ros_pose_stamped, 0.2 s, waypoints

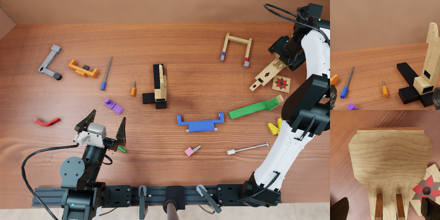R 492 -432 90, 19 -21 -96, -76 -64 -1, 74. L 236 201 188, 96 -26 -8, -26 -97 -2, 94. Camera 62 30 787, 31 0 -95, -1 -100 0
right_pose: {position: {x: 0.4925, y: -0.4316, z: 0.0901}, orientation: {x: 0.897, y: -0.418, z: 0.133, w: 0.054}}
right_gripper: {position: 0.0741}
left_pose: {position: {x: 0.2363, y: 0.2007, z: 0.1885}, orientation: {x: 0.726, y: -0.102, z: 0.675, w: 0.082}}
left_gripper: {position: 0.0944}

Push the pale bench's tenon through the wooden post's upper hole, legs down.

right_pose: {position: {x: 0.4849, y: -0.4306, z: 0.0689}, orientation: {x: 0.901, y: -0.414, z: 0.114, w: 0.057}}
right_gripper: {position: 0.0737}
